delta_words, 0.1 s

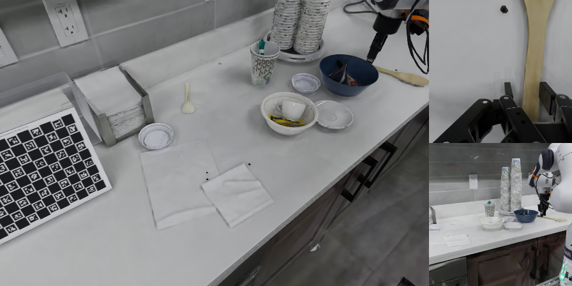R 556 560 914, 0 100 0, -54 0 -84, 38. Camera 579, 1 74 68, 100 -1 0

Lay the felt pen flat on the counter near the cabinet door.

R left 2 near 1 tipaway 0
